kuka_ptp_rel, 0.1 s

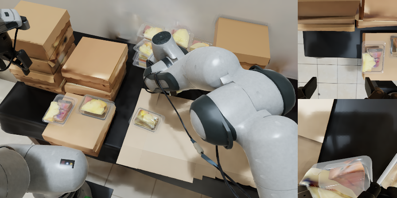R joints 45 51 -9 -86 -10 138 -65, 596 85 15, 16 -16 -97, 93 36 10, 84. L joints 14 -27 26 -143 15 115 29, 290 588 302, -4 1 -100, 2 -100 -1, 89. Camera -98 -5 954, 53 16 -83, 29 -96 0

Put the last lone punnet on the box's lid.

R: PTP_REL {A1 -0.12, A2 -0.08, A3 0.17, A4 0.09, A5 0.19, A6 -0.43, A7 -0.11}
R: GRIP(79.2)
L: GRIP(89.1)
